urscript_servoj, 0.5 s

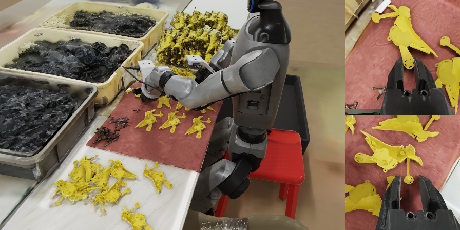R joints 18 -49 18 -31 39 35 0, 207 -157 13, 61 34 -72, 49 -87 0, 26. L joints -60 5 -56 41 -38 45 -12, 353 -85 13, 37 -51 -78, -83 -56 -3, 15. Camera 51 863 687, 17 -78 -60, -98 -21 0
servoj([0.3075, -0.8620, 0.3148, -0.5451, 0.6795, 0.6158, 0.0061]) # right
rq_move(175) # right
servoj([-1.0486, 0.0949, -0.9690, 0.7197, -0.6609, 0.7839, -0.2008]) # left
rq_move(209) # left

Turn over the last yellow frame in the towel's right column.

servoj([0.2962, -0.8594, 0.3224, -0.5360, 0.6717, 0.6139, 0.0137]) # right
rq_move(193) # right
servoj([-1.0487, 0.0932, -0.9702, 0.7207, -0.6606, 0.7827, -0.2009]) # left
rq_move(255) # left
